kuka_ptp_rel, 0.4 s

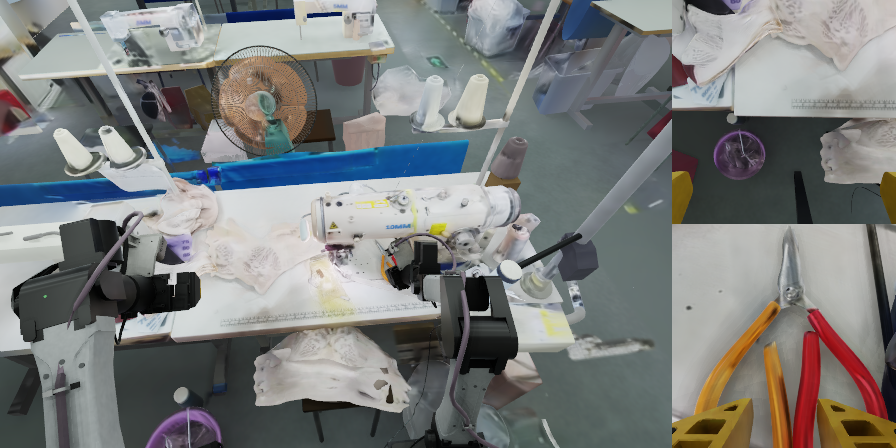R joints -6 113 55 9 -15 -24, 463 -230 20, 67 21 -72, 37 -92 8, 32. L joints 14 76 99 -83 6 12, 271 282 324, 50 3 -87, 2 -100 -2, 94. Camera -52 -22 871, 64 -4 -77, -8 -100 -2

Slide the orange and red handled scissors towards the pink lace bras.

R: PTP_REL {A1 -0.10, A2 0.20, A3 0.02, A4 0.14, A5 -0.07, A6 -0.08}
R: GRIP(30.6)
